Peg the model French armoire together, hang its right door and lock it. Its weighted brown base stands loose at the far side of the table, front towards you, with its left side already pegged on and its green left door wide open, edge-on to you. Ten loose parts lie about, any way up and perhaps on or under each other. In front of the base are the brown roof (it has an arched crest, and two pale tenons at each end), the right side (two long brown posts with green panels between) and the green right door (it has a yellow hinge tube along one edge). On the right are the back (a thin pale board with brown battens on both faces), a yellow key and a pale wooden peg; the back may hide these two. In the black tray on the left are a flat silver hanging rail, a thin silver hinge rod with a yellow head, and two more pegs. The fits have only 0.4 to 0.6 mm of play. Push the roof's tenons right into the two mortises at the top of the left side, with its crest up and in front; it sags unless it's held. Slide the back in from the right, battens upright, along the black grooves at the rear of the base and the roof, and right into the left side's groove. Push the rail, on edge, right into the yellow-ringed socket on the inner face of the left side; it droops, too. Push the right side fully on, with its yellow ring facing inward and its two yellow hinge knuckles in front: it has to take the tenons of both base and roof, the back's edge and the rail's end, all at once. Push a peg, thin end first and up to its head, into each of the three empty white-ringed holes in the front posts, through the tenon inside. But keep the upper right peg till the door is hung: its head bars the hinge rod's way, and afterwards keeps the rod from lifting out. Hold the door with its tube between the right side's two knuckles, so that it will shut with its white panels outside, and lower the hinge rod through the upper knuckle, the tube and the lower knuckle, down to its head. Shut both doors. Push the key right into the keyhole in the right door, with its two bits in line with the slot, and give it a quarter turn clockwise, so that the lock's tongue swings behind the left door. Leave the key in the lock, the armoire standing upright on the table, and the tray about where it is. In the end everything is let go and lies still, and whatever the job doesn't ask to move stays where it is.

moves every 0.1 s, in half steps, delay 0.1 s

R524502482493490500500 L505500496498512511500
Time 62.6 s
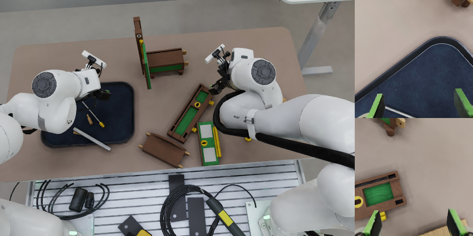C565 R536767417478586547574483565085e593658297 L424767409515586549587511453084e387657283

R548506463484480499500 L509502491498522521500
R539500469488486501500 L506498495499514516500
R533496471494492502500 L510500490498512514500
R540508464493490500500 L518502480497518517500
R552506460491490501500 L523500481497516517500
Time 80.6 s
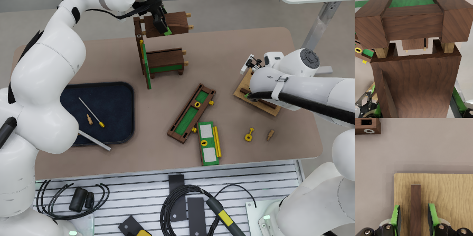C565 R566786413468593520553500585039e603659308 L489727447534594505485500599073e413681336

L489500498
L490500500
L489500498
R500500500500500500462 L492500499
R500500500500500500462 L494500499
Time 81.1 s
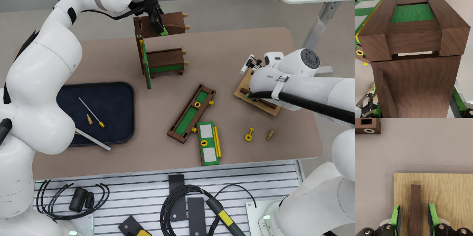C565 R566786413468593520553500585037e603659308 L486727447535594505485500599073e411680335

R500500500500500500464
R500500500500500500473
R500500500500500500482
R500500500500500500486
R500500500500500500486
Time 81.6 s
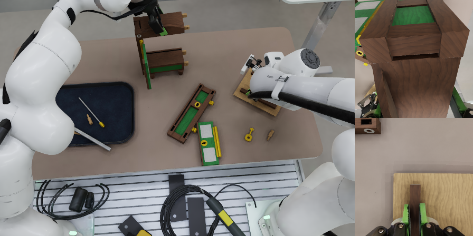C565 R566786413468593520553500585014e603659307 L486727447534594505485500599073e411679335

R500500500500500500486
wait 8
R498462501500496497490
R498426504503492493490
R495428504505484486490
R496464501508476480490
R490490507510476476490
R491484514510476476490
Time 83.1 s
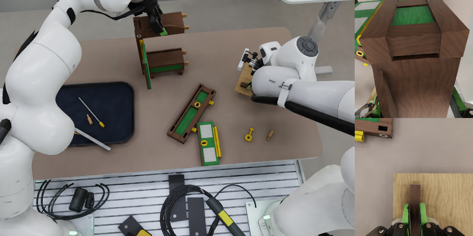C565 R564775414476595520538490592014e606659300 L486727447534594505485500599073e411679335

R497482512510476476490
R494486512511474475490
R491488511512476476490
R492490513512476476490
R493490515512476476490
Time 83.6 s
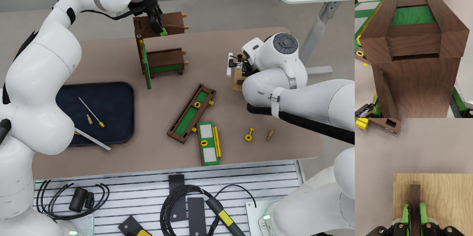C565 R562771417491596526511475596014e602658300 L486727447534594505485500599073e411679335

R491490514514476475490
R491490514515476477490
R491488514515476477490
R489488515514476478490
R487488517515478477490
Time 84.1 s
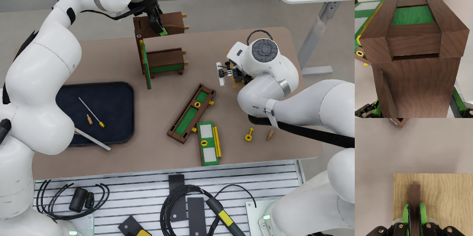C565 R559769420504593536481465592014e599658300 L485727447534594505485500599073e411679335

R486488518515476477490
R487488517515476477490
R484486516516476478490
R483484517518476477490
R480486517516476478490
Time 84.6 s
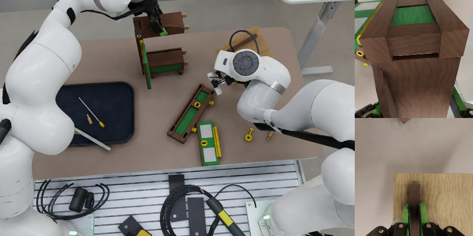C565 R555766424514585550452461579014e596658301 L485727447534594505485500599073e411679335

R481486518516476478490
R478484518518476480490
R476486515518476480490
R476484515518474480490
R474484516518474480490
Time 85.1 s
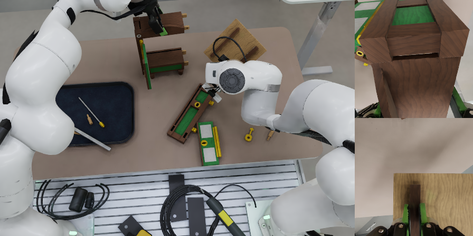C565 R549762428516574565428464559014e593658302 L485727447534594505485500599073e411679335

R473484514519474482490
R469484512519474482490
R469484512517474483490
R468484513517474483490
R464484511517474483490
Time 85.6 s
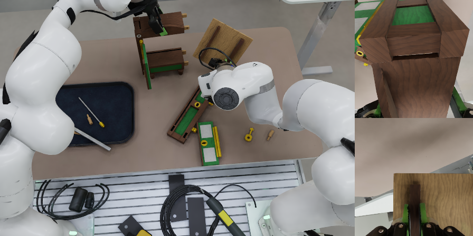C565 R542758431511560579410473534014e591658303 L485727447534594505485500599073e411679335

R464484508517474483490
R463484507519472482490
R462484505517472483490
R462486505516474484490
R466486505513478488490
